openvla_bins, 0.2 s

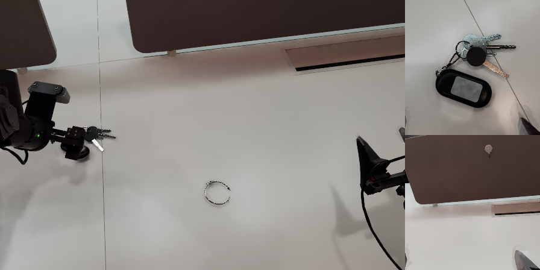R 302 8 658, -33 -73 60, 93 -16 32, 88. L -287 12 797, 16 12 98, 96 19 -18, 88. Camera 683, 0 -66 -75

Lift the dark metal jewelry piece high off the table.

128 128 128 128 128 128 255 128 128 135 121 129 132 255
